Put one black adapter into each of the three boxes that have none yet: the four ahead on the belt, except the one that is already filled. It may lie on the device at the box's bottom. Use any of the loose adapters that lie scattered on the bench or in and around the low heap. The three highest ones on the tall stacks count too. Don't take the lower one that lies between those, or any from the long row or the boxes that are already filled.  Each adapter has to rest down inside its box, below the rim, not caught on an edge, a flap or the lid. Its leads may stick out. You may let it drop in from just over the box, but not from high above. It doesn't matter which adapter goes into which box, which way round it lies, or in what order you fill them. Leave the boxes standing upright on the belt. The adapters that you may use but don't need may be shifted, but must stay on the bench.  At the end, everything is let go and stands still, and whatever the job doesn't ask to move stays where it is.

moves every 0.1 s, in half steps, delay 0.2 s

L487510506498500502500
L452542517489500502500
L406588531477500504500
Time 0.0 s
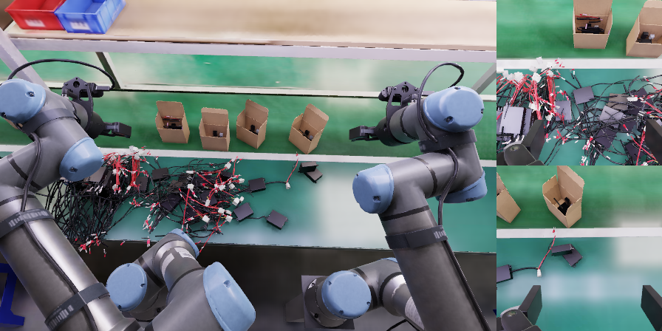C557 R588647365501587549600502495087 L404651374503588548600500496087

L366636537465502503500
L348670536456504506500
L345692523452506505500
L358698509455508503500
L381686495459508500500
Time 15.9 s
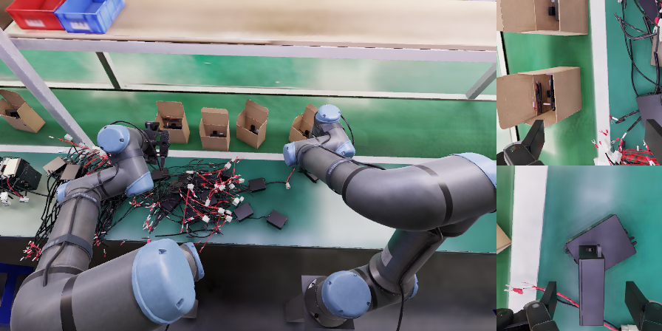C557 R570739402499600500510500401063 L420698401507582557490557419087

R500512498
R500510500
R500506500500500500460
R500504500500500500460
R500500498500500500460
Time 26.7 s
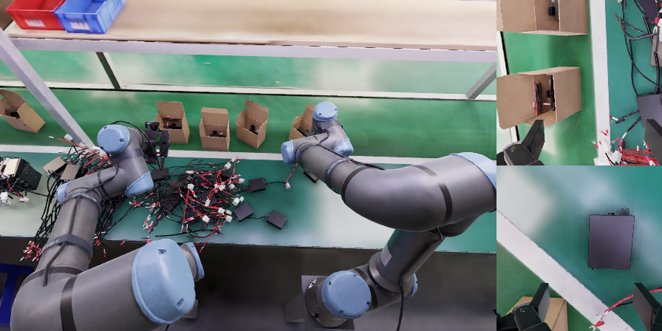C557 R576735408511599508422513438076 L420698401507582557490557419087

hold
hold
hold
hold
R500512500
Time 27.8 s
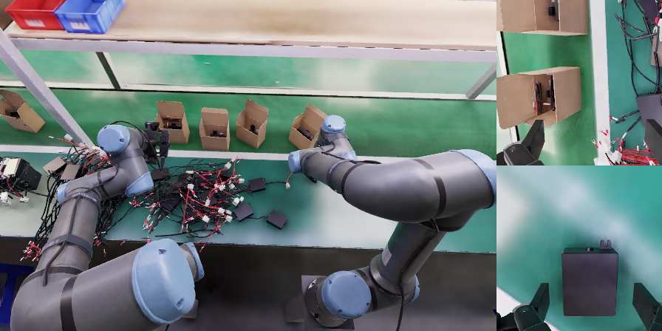C557 R577749399500600500420500439076 L420698401507582557490557419087

R500516498
R500516500
R500514500
R500514498
R500512498
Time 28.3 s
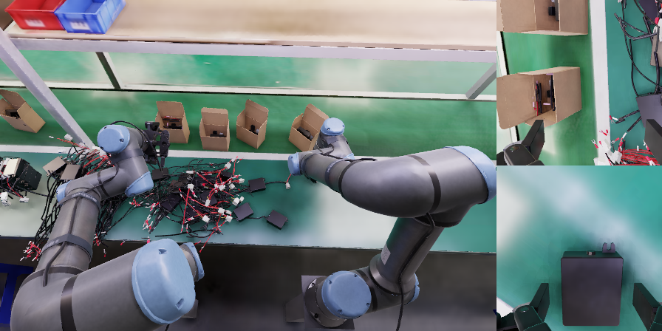C557 R577752399500600500420500439076 L420698401507582557490557419087

R500508498
R500504500502502500460
R500502498502502500460
R500502498500502500460
R500498500500500500460
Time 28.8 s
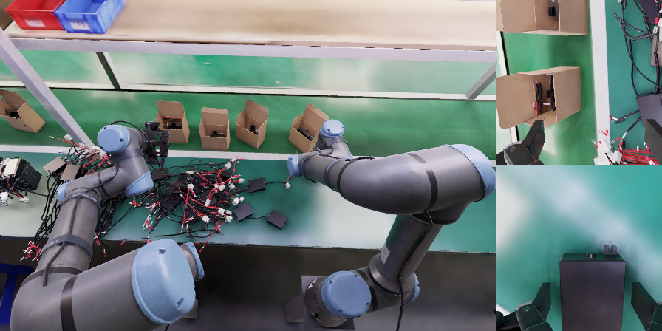C557 R577754399500600500420500440064 L420698401507582557490557419087

R500498500500500500460
R500500500500500500460
R500500500500500500460
hold
hold
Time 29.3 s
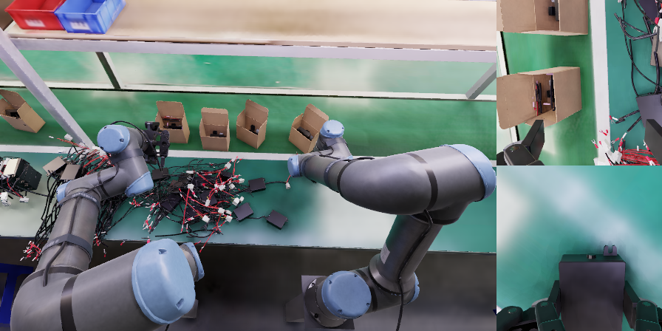C557 R577754398500600500420500440053 L420698401507582557490557419087

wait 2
R500488500
R500476500
R500470500
R500482500
R500494500
hold
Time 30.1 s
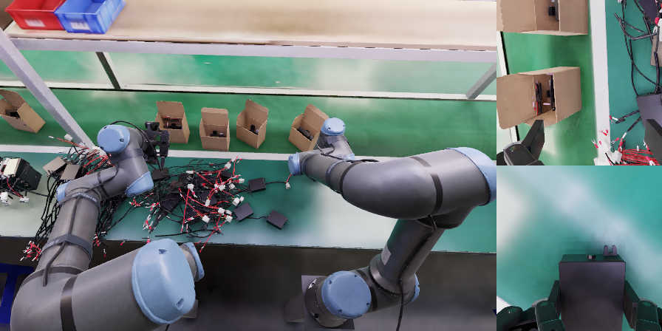C557 R577751398500600500420500440053 L420698401507582557490557419087

hold
R484486521503496494490
R439450574510490482490
R370394636523480468490
R302342669534474460490
R352386610526482472490
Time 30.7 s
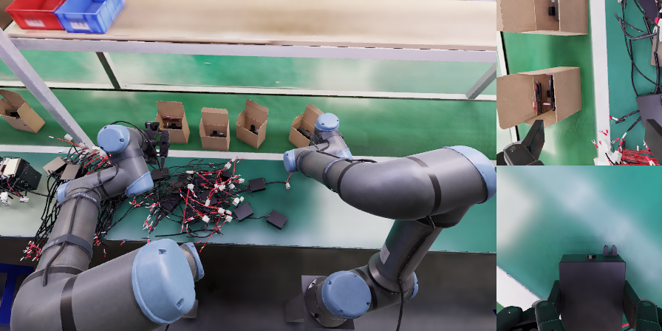C557 R571745406506600504423507437053 L420698401507582557490557419087

R338374591527484475490
R343376565527486479490
R326364568530484479490
R418438525514492491490
R476486506
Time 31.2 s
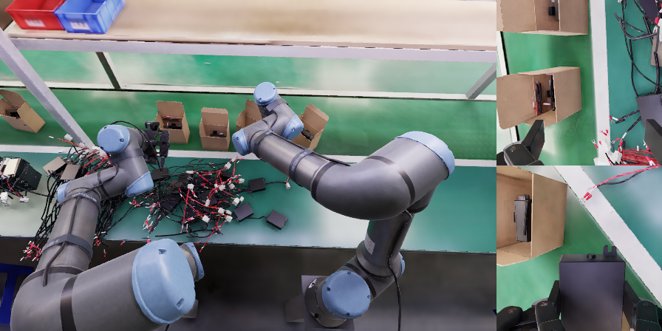C557 R532713431525592530438539432053 L420698401507582557490557419087

hold
hold
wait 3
R473508521505498495490
R414522565513492486490
R357538598523486478490
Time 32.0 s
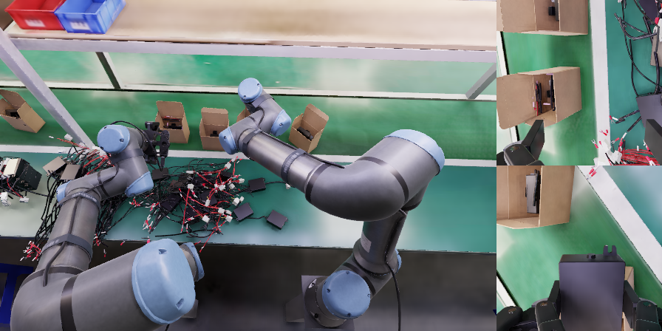C557 R526709433527590534441543432053 L420698401507582557490557419087

R361540587520486480490
R422524544512492490490
R477508512
hold
hold
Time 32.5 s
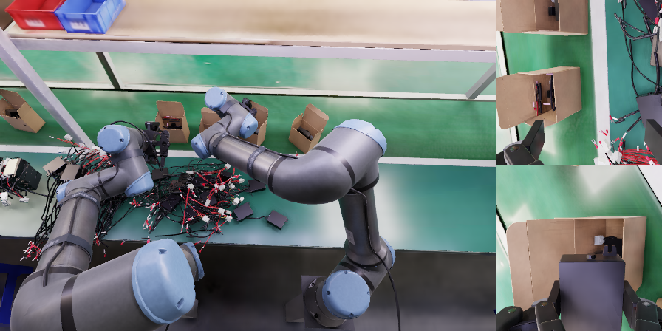C557 R503715448534582546451557434053 L420698401507582557490557419087

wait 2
R509504506
R516512511500498500490
R524518515
R522524514498496498490
R518520512
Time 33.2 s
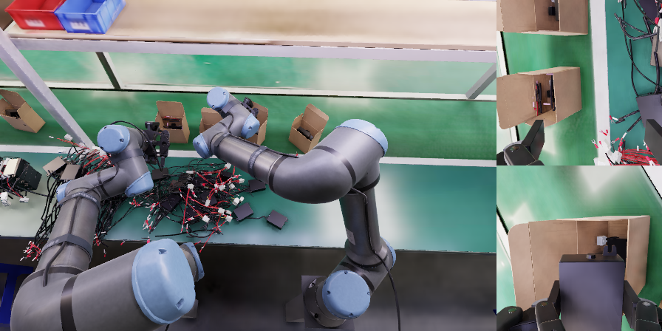C557 R505716449533582547451557434053 L420698401507582557490557419087

R510522510
R507522507
R505524507
R505522505
R505522505
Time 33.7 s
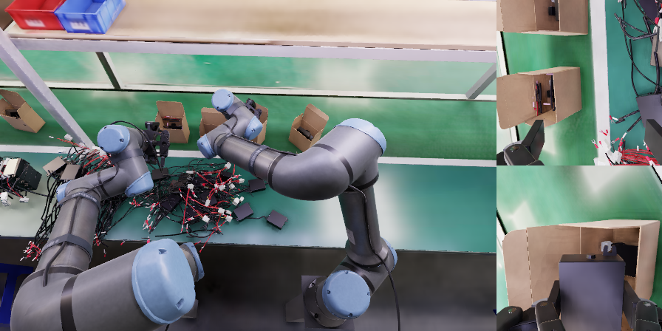C557 R508720452533582547453557433053 L420698401507582557490557419087

R505520505
R504514503500500500514
R500508500500500500510
R500504500500498500509
hold
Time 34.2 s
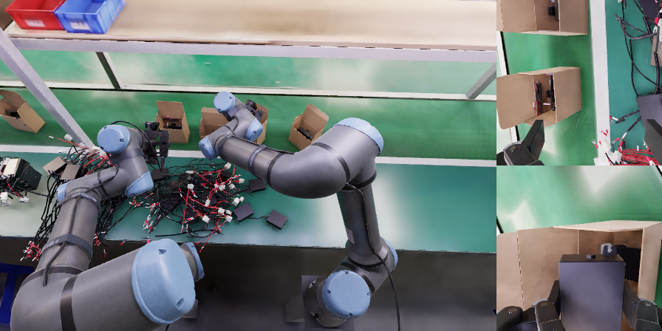C557 R509723453533582547453558433057 L420698401507582557490557419087

hold
hold
hold
hold
hold
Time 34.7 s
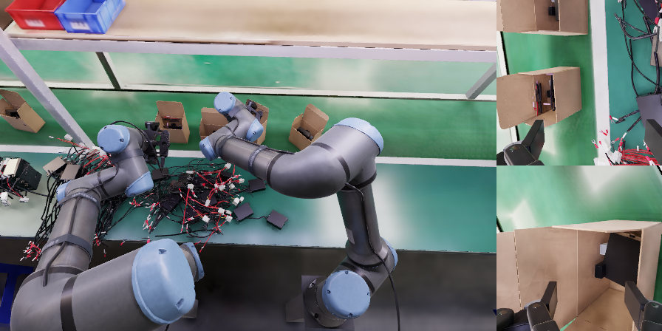C557 R509723453533582547453558433063 L420698401507582557490557419087

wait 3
R493494493
R487486485
R489486486
R488480488500502500525
R487478485500502500525
R486478487500500500523
R493486495502500502509
R500494500
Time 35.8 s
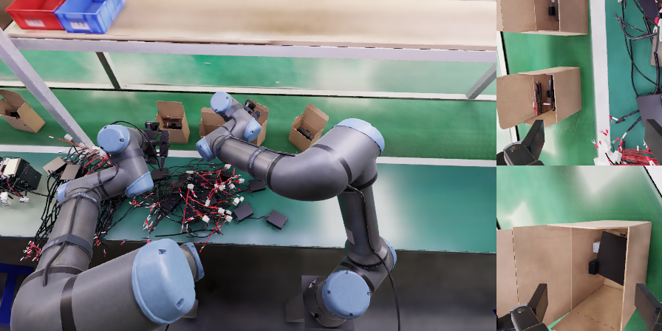C557 R506721449534582546453557433083 L420698401507582557490557419087

R500494500
R500494500
R500494500
hold
hold
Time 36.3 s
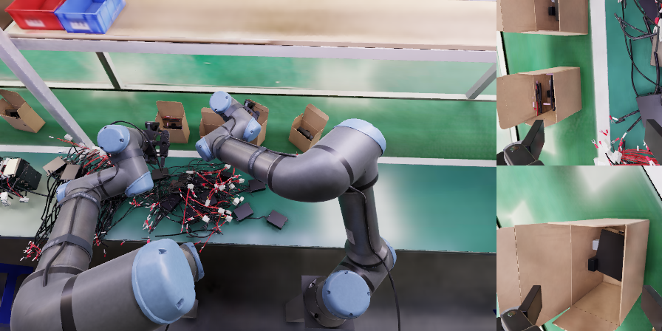C557 R506720449533582547453557433087 L420698401507582557490557419087

hold
hold
R494488480
R480458433
R472424374
R474406338
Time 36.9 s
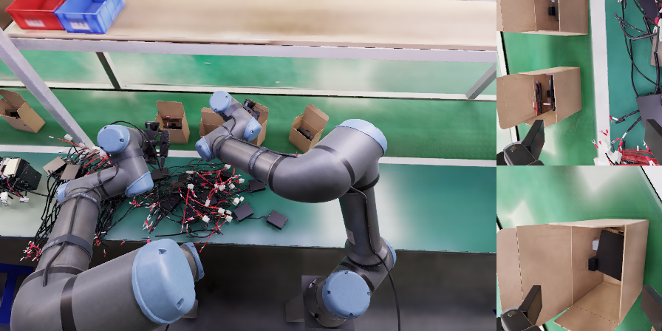C557 R505718447533582547453557433087 L420698401507582557490557419087

R488414343
R496442385
R501474445
R501494486
hold
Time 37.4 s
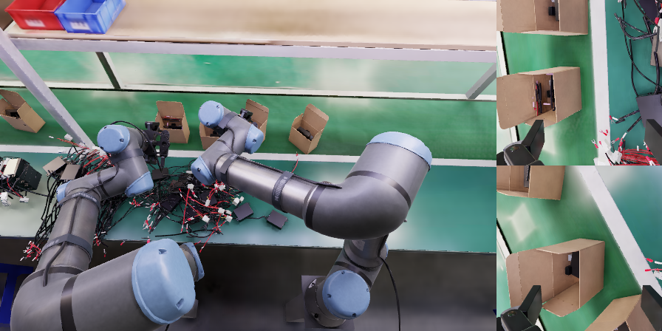C557 R502701418533582547452557433087 L420698401507582557490557419087

hold
hold
hold
hold
hold
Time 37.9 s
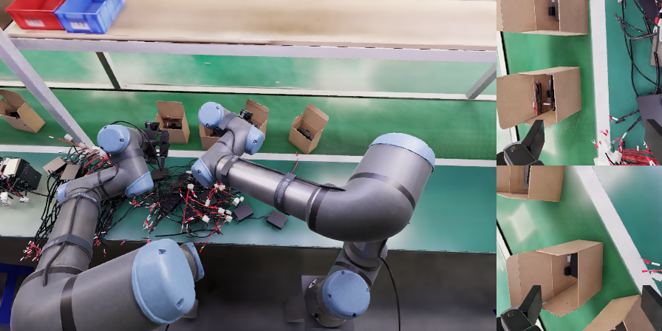C557 R502701417533582547452557433087 L420698401507582557490557419087

hold
hold
hold
hold
hold
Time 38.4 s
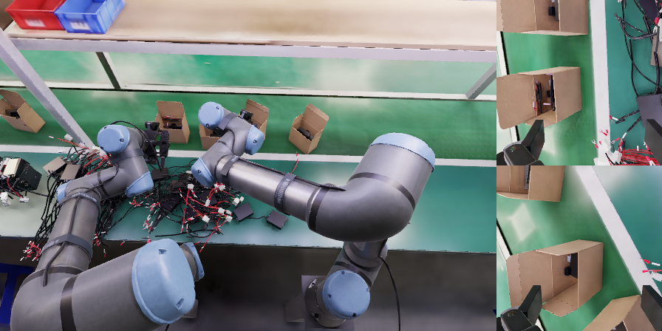C557 R502701417533582547453557433087 L420698401507582557490557419087

hold
hold
hold
hold
hold
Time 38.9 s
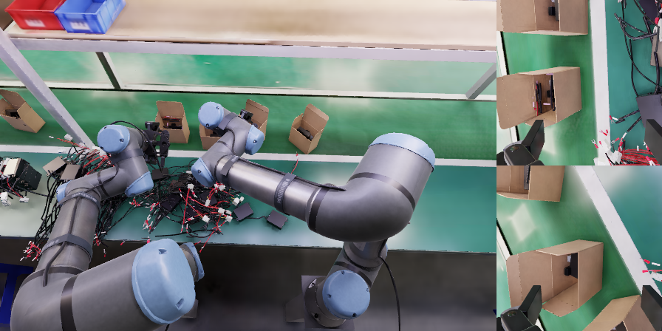C557 R502701417533582547453557433087 L420698401507582557490557419087

done
